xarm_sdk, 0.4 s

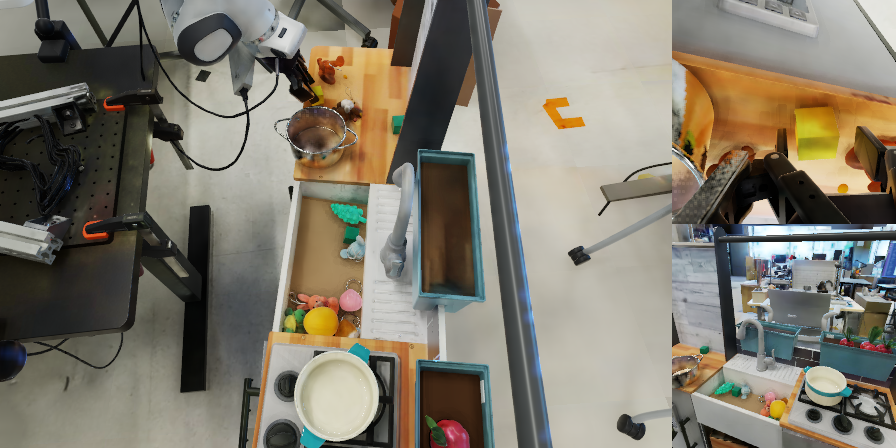R 642 265 32, 43 6 -90, -13 99 0, 50. Camera 647 -460 779, 3 45 -89, 100 -8 -1
arm.set_servo_cartesian([641.7, 264.8, 32.1, 179.9, 25.5, -172.5])
arm.set_gripper_position(513)

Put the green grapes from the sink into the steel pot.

arm.set_servo_cartesian([599.2, 192.5, 128.6, 171.4, 21.0, -184.3])
arm.set_gripper_position(445)
